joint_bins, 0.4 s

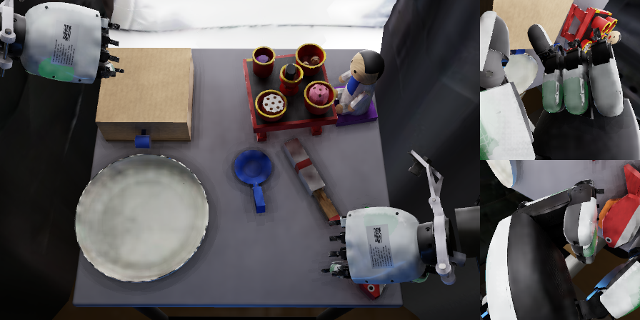R joints -54 -46 59 -69 53 -40, 293 -188 17, -49 4 -87, -7 -100 0, 63, tips 35 114 76, 37 26 84, 11 74 12, 24 73 -4, 37 72 -19. L joints 10 -72 116 111 -79 14, 561 223 129, -8 0 -100, 0 -100 0, 27, tips 50 -100 60, 49 -48 63, 29 -76 1, 46 -71 -7, 57 -73 -27. Camera 149 0 702, 41 0 -91, 0 -100 0

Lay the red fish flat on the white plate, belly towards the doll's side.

127 127 130 129 131 127 91 129 123 127 129 133 127 128 128 128 128 128 128 128 128 128 128 128 128 128 128 128 85 128 128 128 128 128 128 128 128 128 128 128 128 128 128 128
